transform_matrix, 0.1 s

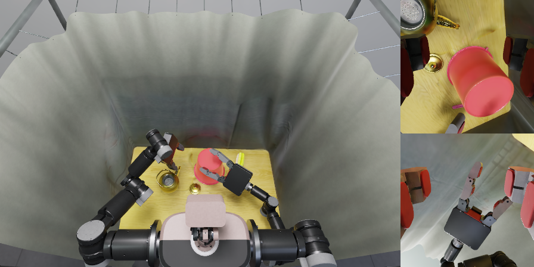R 476 -23 274, 59 81 0, -62 45 -64, 106. L 503 149 233, 21 -16 -96, 91 -33 26, 106. Camera -108 10 1445, 55 0 -84, 0 -100 0
right matrix: 0.513 -0.623 0.591 0.476 -0.380 0.452 0.807 -0.023 -0.769 -0.639 -0.004 0.274; gripper: 0.106
left matrix: 0.357 0.909 0.213 0.503 0.931 -0.328 -0.163 0.149 -0.078 0.256 -0.964 0.233; gripper: 0.106

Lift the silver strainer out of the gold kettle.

right matrix: 0.505 -0.627 0.593 0.476 -0.380 0.456 0.805 -0.026 -0.775 -0.632 -0.008 0.271
left matrix: 0.354 0.911 0.211 0.503 0.932 -0.325 -0.160 0.150 -0.077 0.253 -0.964 0.231
